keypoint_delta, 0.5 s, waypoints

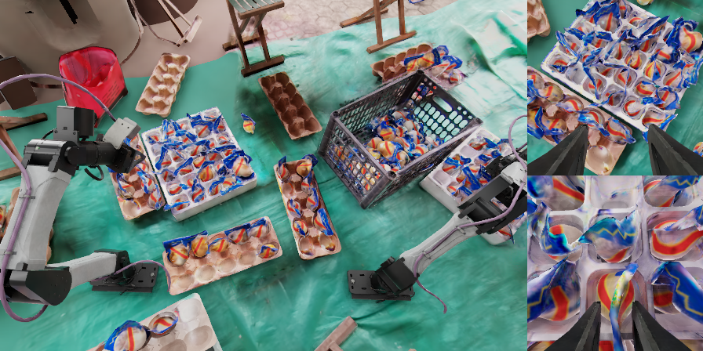R 880 882 495, 50 76 41, 63 0 -78, 24. L -344 674 425, 31 80 51, 85 0 -52, 46. Camera 966, 2 88 47, 100 -2 0

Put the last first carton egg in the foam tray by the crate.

R457399467481494532526495476 L500500500504500498496500502
